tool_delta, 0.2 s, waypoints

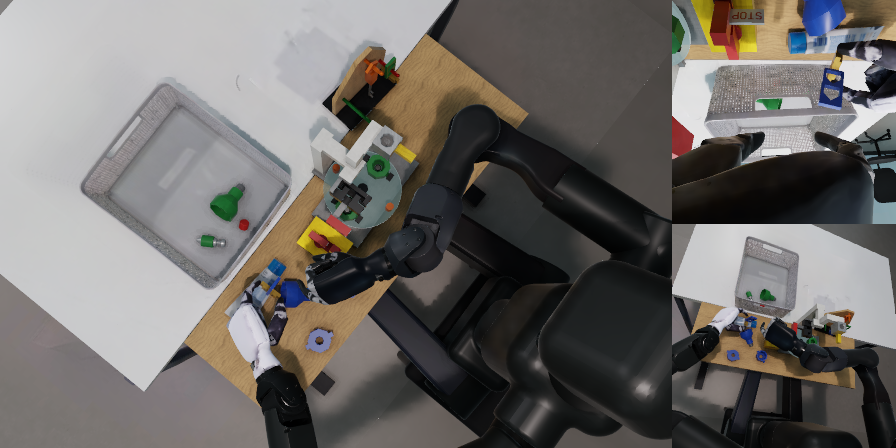R -45 1147 38, -56 77 30, -54 -7 -84, 43, tips -30 92 161, -35 152 177, -32 94 110, -52 98 108, -68 101 103. L -129 1262 -7, 42 65 63, -80 -7 60, 45, tips -7 106 161, -6 173 167, 9 105 109, 27 109 111, 48 115 108. Camera 1351, 0 99 10, 100 0 0

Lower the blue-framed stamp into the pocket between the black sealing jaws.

R501502502500500499506t500500500i500500500 L471492521498488498455t500500500i500500500l500500500
